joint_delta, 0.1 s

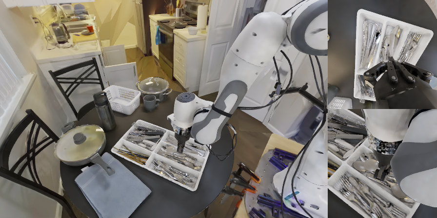R joints 4 23 9 -139 -14 162 1, 467 131 96, 2 -1 -100, -46 89 -2, 6. Camera 194 559 793, 51 -57 -64, -76 -65 -2

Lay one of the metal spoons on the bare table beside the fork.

R487490520502527478474494
